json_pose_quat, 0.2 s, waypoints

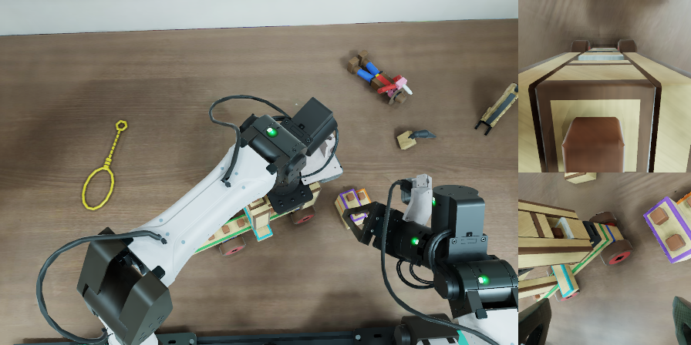R 204 -159 166, 49 50 -72, -17 -75 -64, 74. L 270 -26 158, 8 -13 -99, -93 -38 -2, 31. Camera 29 31 896, 35 -1 -94, -3 -100 0
{"right": {"position": [0.204, -0.159, 0.166], "rotation": [0.312, -0.912, 0.164, -0.211], "gripper": 0.074}, "left": {"position": [0.270, -0.026, 0.158], "rotation": [0.033, 0.826, -0.558, 0.069], "gripper": 0.031}}

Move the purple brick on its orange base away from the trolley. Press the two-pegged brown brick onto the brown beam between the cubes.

{"right": {"position": [0.203, -0.159, 0.166], "gripper": 0.075}, "left": {"position": [0.270, -0.024, 0.154], "rotation": [0.030, 0.827, -0.558, 0.064], "gripper": 0.000}}
